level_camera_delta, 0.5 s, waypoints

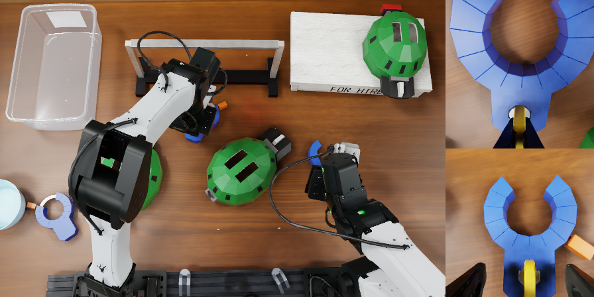R 245 850 217, 7 81 58, 98 5 -18, 59. L -67 853 326, -1 100 -2, 95 0 -30, 6. Camera 894, 0 95 31, 100 0 0

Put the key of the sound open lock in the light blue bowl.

R502473504513501503501 L498506496498438502494
